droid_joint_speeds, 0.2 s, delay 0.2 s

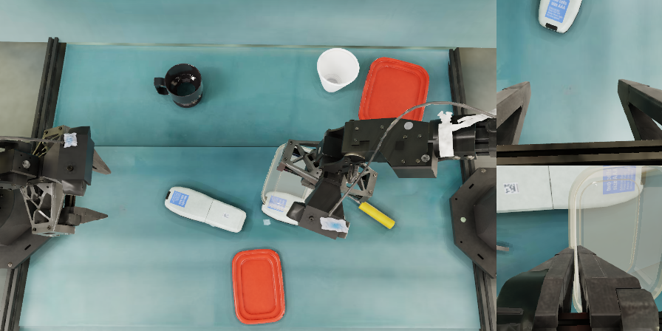R joints -9 5 27 3 51 -82, 52 -102 80, -2 14 -99, 32 94 12, 1. L joints 2 -44 56 0 50 0, 10 240 157, 2 -46 -89, -100 -4 0, 66. Camera -144 7 835, 29 1 -96, 2 -100 0

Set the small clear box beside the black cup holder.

[-0.27, 0.29, -0.39, 0.01, 0.09, -0.05, 1.00, 0.00, 0.00, 0.00, 0.00, 0.00, 0.00, 0.01]
